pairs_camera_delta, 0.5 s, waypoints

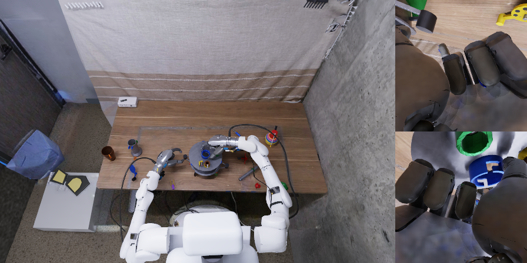R 56 137 1377, -45 72 53, 59 69 -42, 50, tips -54 -135 234, -55 -196 235, -22 -142 136, 2 -144 130, 17 -149 127. L -103 160 1449, 69 20 69, -28 -81 51, 47, tips -77 141 216, -75 197 217, -40 150 120, -16 154 117, 1 158 112. Camera 1402, -2 -54 -84

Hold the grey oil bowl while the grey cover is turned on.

R: position x=+1 y=+5 z=+3 rotation rx=+1.0 ry=+0.1 rz=-6.6 grip=-47 thumb thumb_x=+0 thumb_y=+0 thumb_z=+0 index index_x=+0 index_y=+1 index_z=+0 ring ring_x=+0 ring_y=+0 ring_z=+0 | L: position x=+0 y=+1 z=+0 rotation rx=-0.1 ry=-0.1 rz=+0.0 grip=+2 thumb thumb_x=+0 thumb_y=+0 thumb_z=+0 index index_x=+0 index_y=+0 index_z=+0 little little_x=+0 little_y=+0 little_z=+0
